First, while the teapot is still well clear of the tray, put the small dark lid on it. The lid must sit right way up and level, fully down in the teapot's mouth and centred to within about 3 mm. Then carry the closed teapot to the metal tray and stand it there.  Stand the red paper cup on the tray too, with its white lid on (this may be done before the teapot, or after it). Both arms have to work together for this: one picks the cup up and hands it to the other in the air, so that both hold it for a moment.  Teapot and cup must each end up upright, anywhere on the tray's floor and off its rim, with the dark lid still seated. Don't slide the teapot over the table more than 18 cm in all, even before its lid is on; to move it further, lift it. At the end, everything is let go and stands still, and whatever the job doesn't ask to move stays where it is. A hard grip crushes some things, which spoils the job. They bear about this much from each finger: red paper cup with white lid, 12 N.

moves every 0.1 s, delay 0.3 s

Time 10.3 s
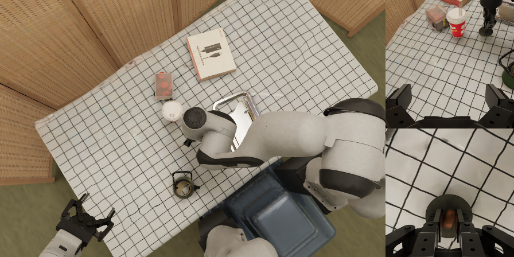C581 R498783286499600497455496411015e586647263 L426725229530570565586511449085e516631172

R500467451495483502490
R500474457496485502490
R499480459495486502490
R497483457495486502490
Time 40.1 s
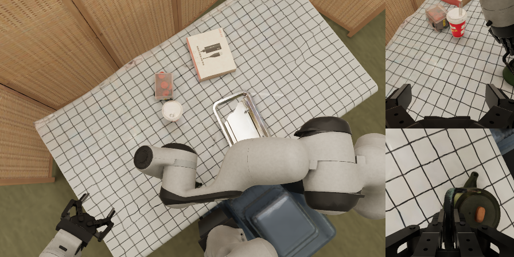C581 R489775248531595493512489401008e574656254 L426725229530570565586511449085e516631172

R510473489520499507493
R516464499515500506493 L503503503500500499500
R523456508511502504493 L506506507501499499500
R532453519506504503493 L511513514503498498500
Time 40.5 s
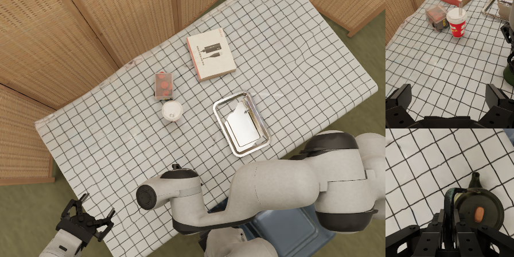C581 R490771244527595519512516402008e578652246 L426725229530570565586511449085e516631172

R538454527503505502493 L516520522504497497500
R540459528500505502493 L519524526505496497500
R544467529499507502493 L521529530506496497500
R546473529499508502493 L523531532506495497500
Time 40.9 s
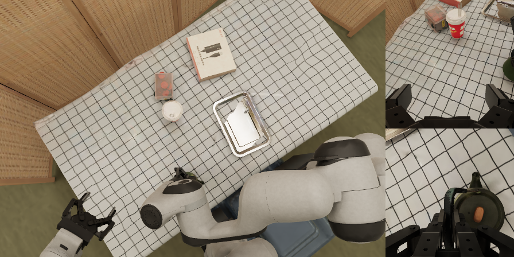C581 R494762248526593528509527404008e583648244 L428726231531568566586510450085e515631173

R548478529498509502493 L524533533507495497500
R539483519498506502493 L518526524505495498500
R539485518498507502493 L519526524504495498500
R539486519497508503493 L519526525505495497500
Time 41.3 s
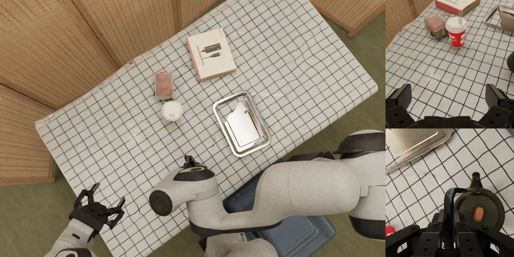C581 R504755259528592527500528404008e592641246 L435734240532562571588509452085e514631175

R542486522497509503493 L522528530506494497500
R536488517497507503493 L518524523504495498500
R537488518497507503493 L519528523503495498500
R539489518497508504493 L520528525504495497500
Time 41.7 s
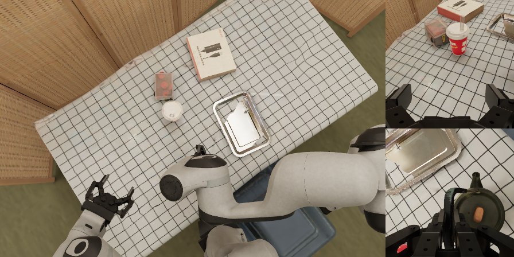C581 R511753266531592526494529405008e598638249 L439739246532557576589509455085e513631178

R542489520497509504493 L522530529505495497500
R535491514497507504493 L519526522503496498500
R537492515497507505493 L520528522502496497500
R539493515497508505493 L521528523503495497500
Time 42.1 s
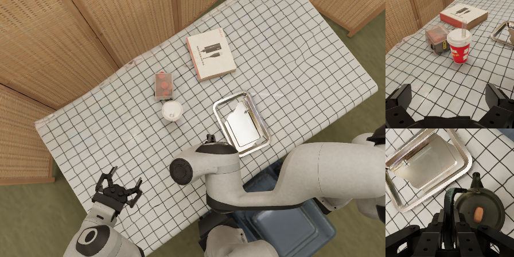C581 R520752274533591524486530406008e604635251 L444745254531552580591509459085e511632183

R543494518497509505493 L523530527504495497500
R535495513497506505493 L521525520503496497500
R536497514497506505493 L522527521503497496500
R538499514498506506493 L522527523504496496500
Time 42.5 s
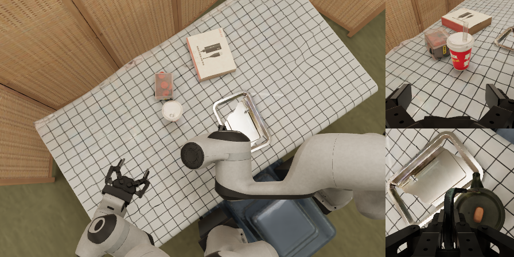C581 R530751281536591520478530407008e610633252 L449752261530548583592508462085e509633191

R542501517498507506493 L525529526505495496500
R534500512499505506493 L521525519503496497500
R535504511498504505493 L524527520503497496500
R535507511499504505493 L524526523504496496500
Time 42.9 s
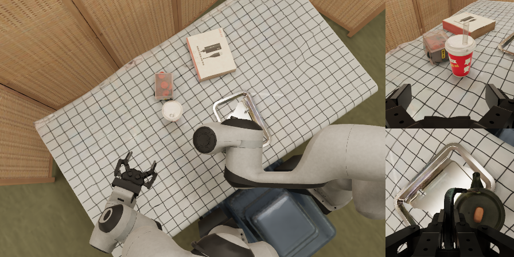C581 R539751288537591517470529409008e616632254 L454759268528543586594507465085e506636199

R537511512499504505493 L525527526506496495500
R535517511499503506493 L528532528505496495500
R532520509498502506493 L529535528505496495500
R528521506498501506493 L527535528505495495500
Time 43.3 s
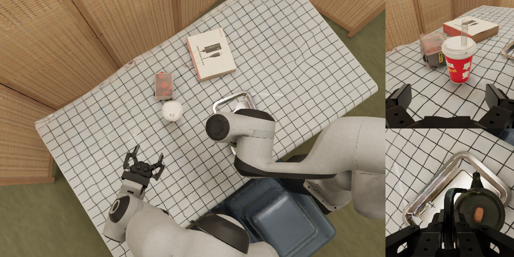C581 R548754294538591515465529411008e620631255 L460765275527538588595505468085e504640208

R522520501498500505493 L526535529504496495500
R516518498499499505493 L523535529504496496500
R511517497499498505493 L519532529504497497500
R507513496499498505493 L513525522502497498500
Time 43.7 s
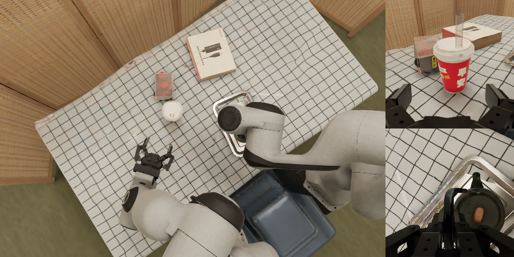C581 R556760299538591513462529412008e622631256 L468774284526530592596502472085e501646218

R504511496499499504493 L509522519501498498500
R503509496499499504493 L506518517
R502508496499499504493 L506515516501498499500
R501508497499499503493 L506513515
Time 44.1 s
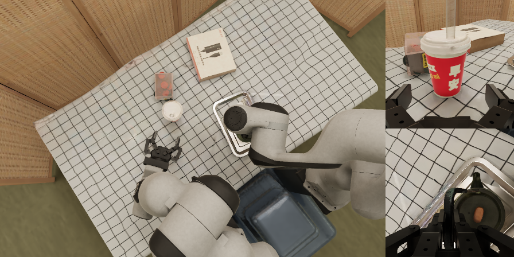C581 R559764299537592514463528412008e622631256 L474783292524526593597501475085e499653227

R502508497499500503493 L506513512
R501508497499500503493 L506512510
R501508497499500503493 L504509507500499499500
R501507497499500503493 L504507507
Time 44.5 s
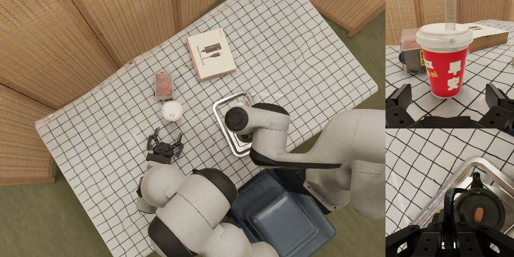C581 R559765299537592514463528411008e622631256 L475786295524525594597500475085e498656231

R501507497499500503493 L503507507
R501507497499500504493 L503508508
R501507497499500504493 L504508508
R501506497499500503493 L503506506
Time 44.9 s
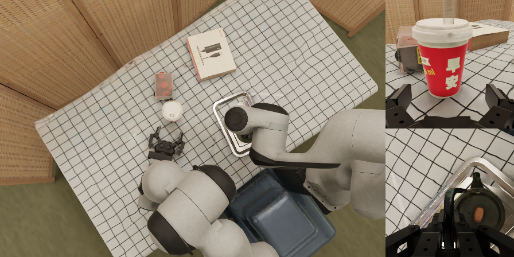C581 R559766299537592514463528412008e621631256 L476788297524524594597500475085e498658233

R501505496499500503493 L503505504
R501505496499499503493 L502503502
R501505496499499503493 L502502502
R502504496 L502502502
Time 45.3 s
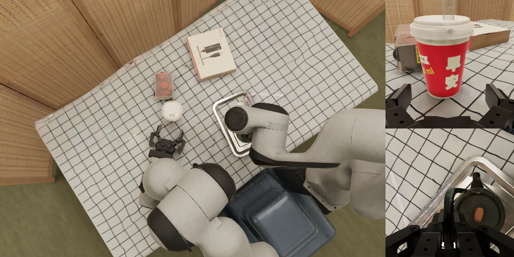C581 R559766299537592514463528412008e621631256 L476789299524524594597500475085e498660234

R502502497 L502502502
R501500498 L502502501
R500498499 L502502500
R499497499 L501501499
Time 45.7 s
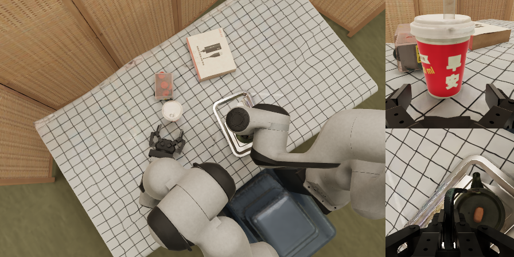C581 R559768299535593513463527411008e621631257 L476789299524524594597500476085e498660234

R500497499
R500497499
R500497499
R500497499
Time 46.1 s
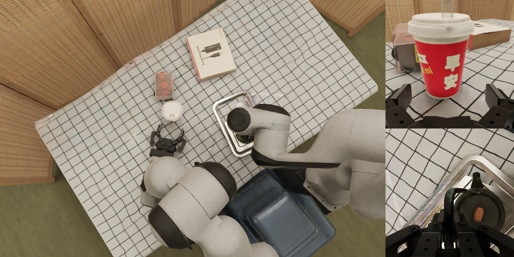C581 R559768298534593513462527411008e621631256 L477790299523524594597500476085e498660235

R500497499
R501497499
R501498499
R502499499
R502500499
R502500499
hold
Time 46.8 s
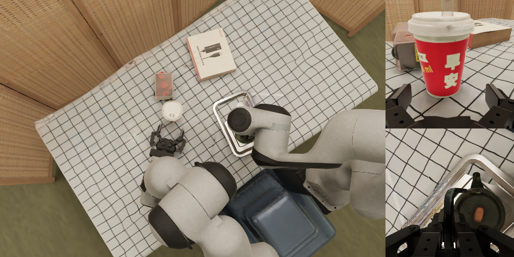C581 R559767298534593513462526411008e622631256 L477790299523525594597500476085e498660235

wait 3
R503503501 L501499502
R505506503 L501500505
R506508503 L501501512
R505510503 L501503520
R502509503 L502504529
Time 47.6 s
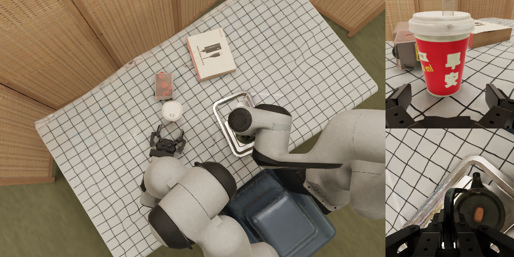C581 R559768298534593513463526411008e622631256 L477790299523525594597500476085e498660235

R499507503 L503506536
R497506504 L504506541
R496505504 L504508542
R496505504501500502528 L504509539
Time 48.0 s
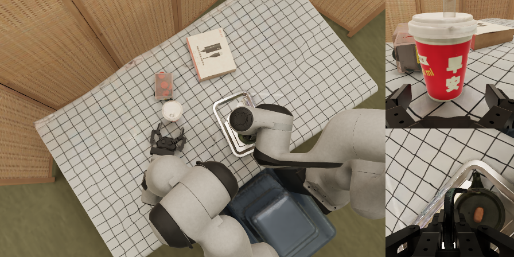C581 R562769298535593512462526411008e622631256 L477790303522524594597501477085e499660235

R496505504501500502528 L504510536
R497505504501500501528 L503511529
R499505503501500500517 L501511523
R499500502501500499506 L500510516
